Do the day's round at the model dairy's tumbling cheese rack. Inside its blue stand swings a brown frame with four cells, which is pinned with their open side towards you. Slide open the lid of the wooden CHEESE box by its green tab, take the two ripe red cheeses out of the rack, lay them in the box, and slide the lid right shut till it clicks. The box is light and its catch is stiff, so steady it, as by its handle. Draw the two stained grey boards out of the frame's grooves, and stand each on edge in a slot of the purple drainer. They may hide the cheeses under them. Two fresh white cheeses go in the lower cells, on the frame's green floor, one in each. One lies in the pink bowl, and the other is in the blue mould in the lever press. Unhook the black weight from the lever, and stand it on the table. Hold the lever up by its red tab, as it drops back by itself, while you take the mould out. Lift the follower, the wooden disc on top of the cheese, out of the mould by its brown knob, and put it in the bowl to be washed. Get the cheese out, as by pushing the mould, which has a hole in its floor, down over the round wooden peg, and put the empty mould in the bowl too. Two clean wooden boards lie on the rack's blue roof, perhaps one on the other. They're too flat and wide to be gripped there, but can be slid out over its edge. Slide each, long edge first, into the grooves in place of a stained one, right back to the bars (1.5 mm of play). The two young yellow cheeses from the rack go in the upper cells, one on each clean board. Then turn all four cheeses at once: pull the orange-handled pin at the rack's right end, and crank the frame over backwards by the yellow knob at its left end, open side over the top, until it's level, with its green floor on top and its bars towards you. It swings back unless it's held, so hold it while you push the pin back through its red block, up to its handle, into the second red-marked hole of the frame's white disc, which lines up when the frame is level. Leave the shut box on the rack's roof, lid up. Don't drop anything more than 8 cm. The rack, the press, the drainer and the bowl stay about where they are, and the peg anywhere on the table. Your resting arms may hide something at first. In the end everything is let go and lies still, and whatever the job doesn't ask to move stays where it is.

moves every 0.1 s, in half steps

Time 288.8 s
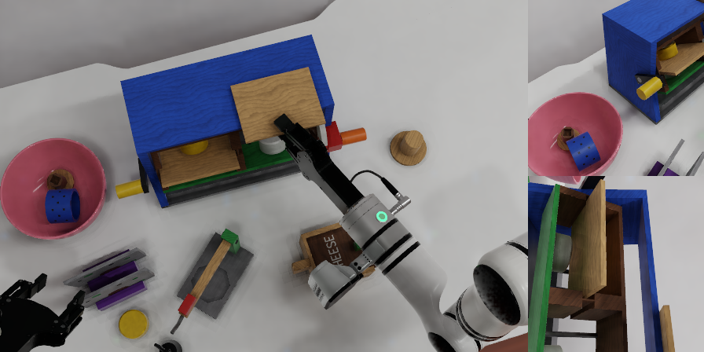C573 R506693329437504577498400503023e559638272 L440696276526574562592500461047e413584205

R498500512500500500477
R501498504500500500477
R503498503500502500489
hold
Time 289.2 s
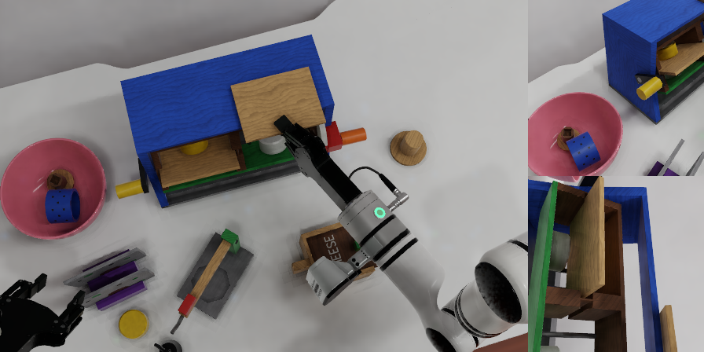C573 R505693330437503577498400503005e559638272 L440696276526574562592500461047e413584205

hold
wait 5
R503496497
R505492491
R508468480484490497496
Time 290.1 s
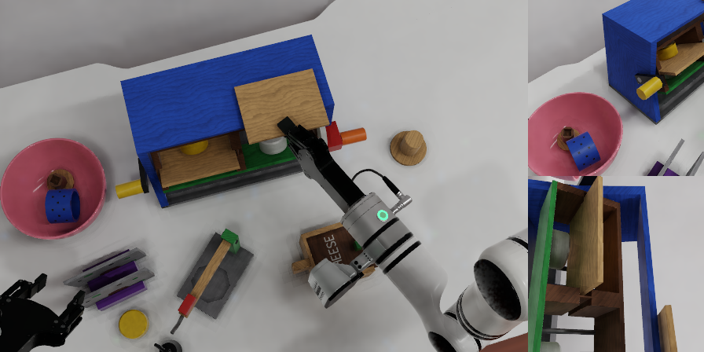C573 R507692328437507577497400506005e559634274 L440696276526574562592500461047e413584205

R513444473468480496496e505386585
R501436456455490490496e490350579
R489438442446506485496
R481494442453508483496
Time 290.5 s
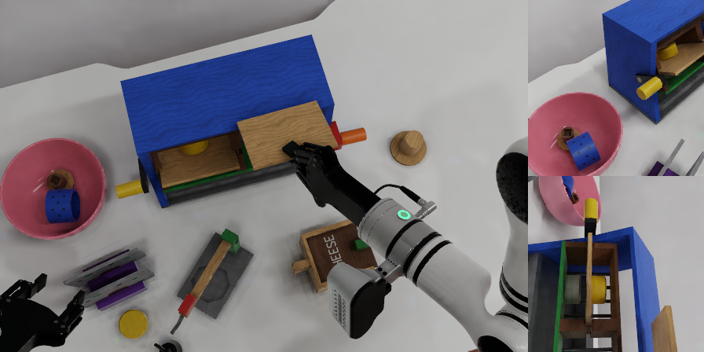C573 R507685317437539567489410541005e555610286 L440696276526574562592500461047e413584205

R491538462466508487496
R503568482482504492496
R504568499
R504554501
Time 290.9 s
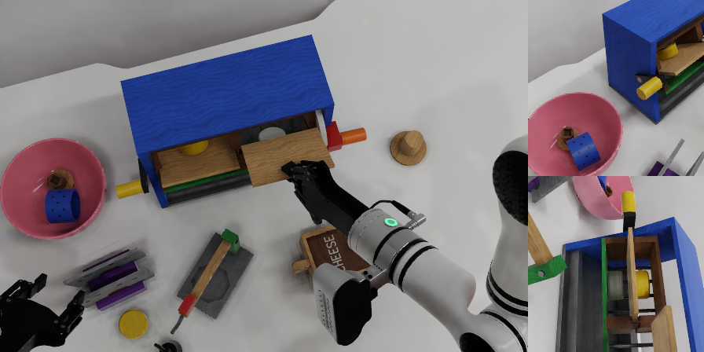C573 R508697314441549564485416552005e555609286 L440696276526574562592500461047e413584205

R500538494
R496514499
R497504497
R496498499
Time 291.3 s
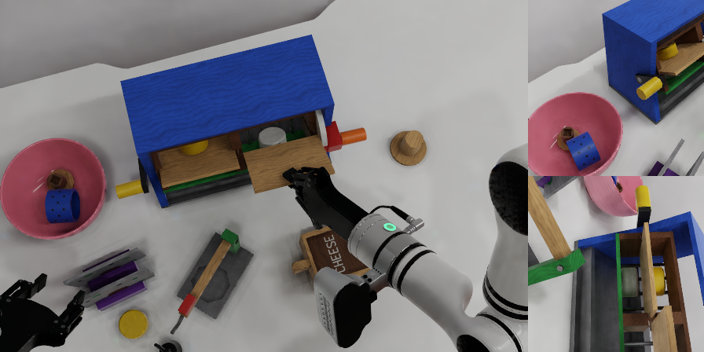C573 R508700314441550564485416552005e555613285 L440696276526574562592500461047e413584205

R496498499
R496498501
R494498500
hold
hold
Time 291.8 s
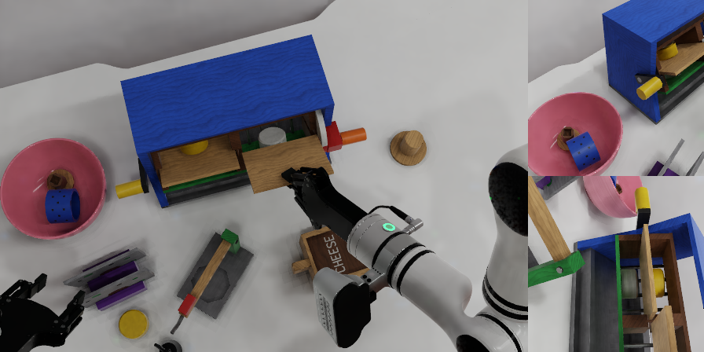C573 R508700314441549564485416552005e555613285 L440696276526574562592500461047e413584205

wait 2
R497502501501500503496
R496504505
R498506506
R498506508
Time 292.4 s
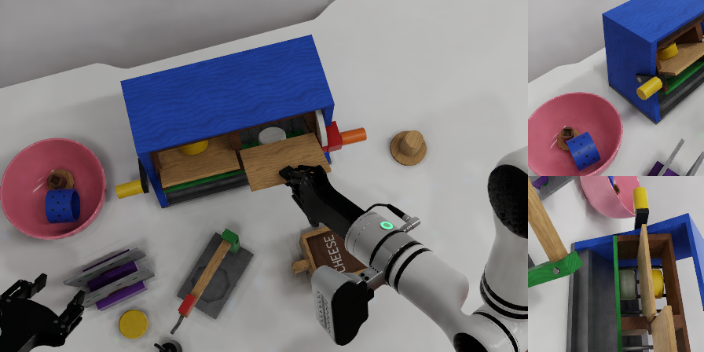C573 R507701315440548564486415551005e555614285 L440696276526574562592500461047e413584205

R497506510
R497508510
R499508510
R498508512
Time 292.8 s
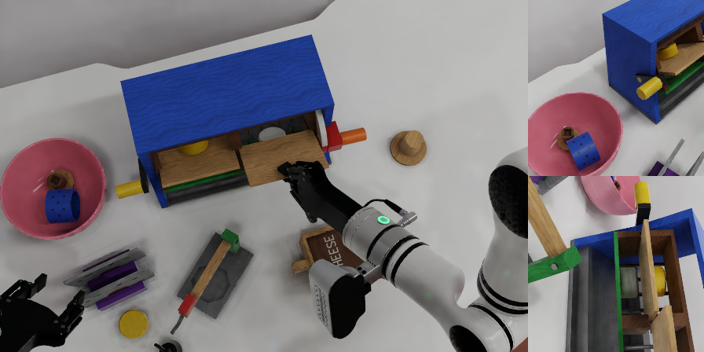C573 R507702317440548564486415551005e556614285 L440696276526574562592500461047e413584205

R499506510
R497506510e513504506
R496506511e515504505
R498506514
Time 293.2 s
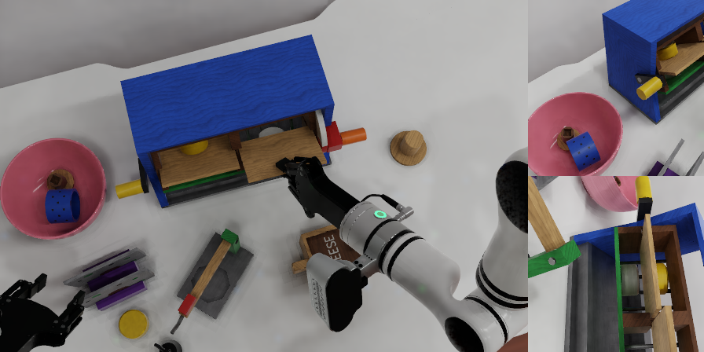C573 R506704319440548564486415551005e557615286 L440696276526574562592500461047e413584205

R498506514
R498506514
R498508514
R496508513
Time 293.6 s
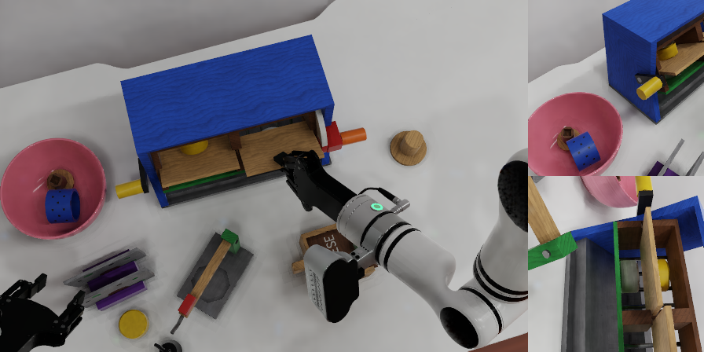C573 R506705321440548564486415551005e558615286 L440696276526574562592500461047e413584205

R497506510
R497506510
R496506511
R496506511
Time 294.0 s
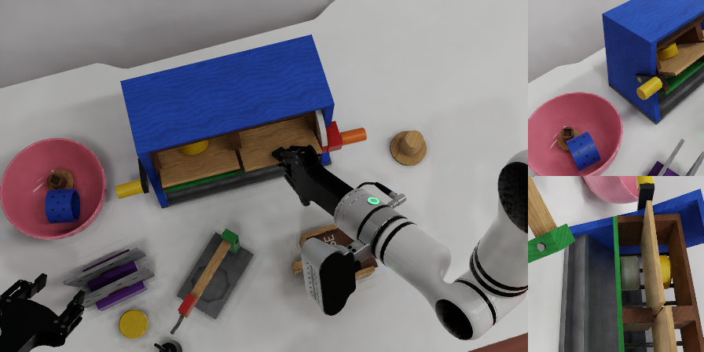C573 R505706323440548564486415551005e558616286 L440696276526574562592500461047e413584205

R496508511
R496508511
R498504508
hold
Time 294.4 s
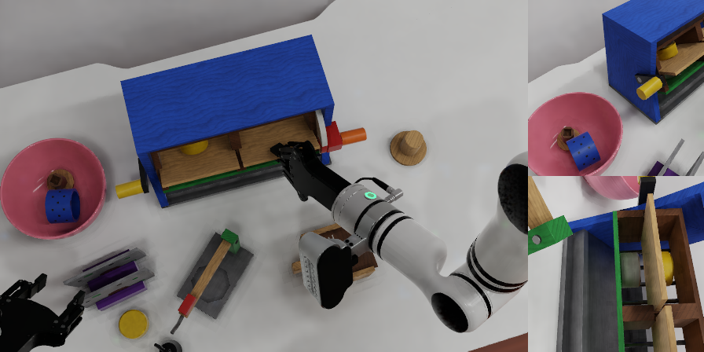C573 R504708325440548564486415551005e558617286 L440696276526574562592500461047e413584205

hold
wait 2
R499500502500498500516 L510512488503506499500
R499500502500498500516 L522526477506512495500
R511492493500500500512 L539558456511524493500
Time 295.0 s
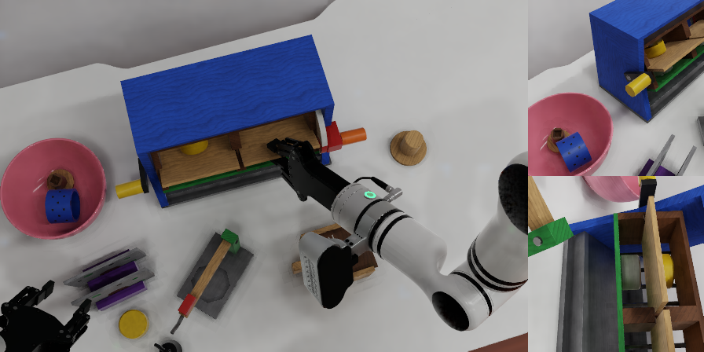C573 R504707325440548563486415551018e559616286 L442699273531571563589500455047e413589205

R522486484 L551576445516532490500
R550480476488508505500 L546592447511526491500
R573474475476514511500 L537594468507518492500
R598476489464524516500 L527580481504512493500
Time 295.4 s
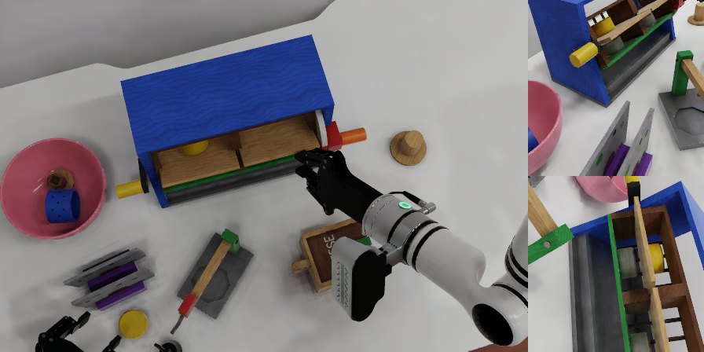C573 R515704319441553561496423563019e566611290 L449717265545565562581500441047e414609206

R610480497454530519500 L521566488504510495500
R617480501452532520500 L515544492503506497500
R617480501452532520500 L513530493
R617480501452532520500 L508514496
